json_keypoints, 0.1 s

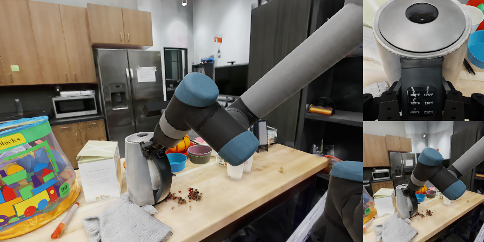R 430 279 189, 71 -2 -70, -3 -100 0, 36. Camera -24 530 418, 76 -60 -25, -63 -78 -4
{"arm": {"points": [345.0, 282.2, 273.3, 431.3, 307.3, 188.9, 429.4, 251.3, 188.9]}}

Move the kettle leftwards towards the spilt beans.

{"arm": {"points": [344.8, 281.9, 272.1, 431.3, 320.7, 187.5, 428.5, 236.8, 187.7]}}
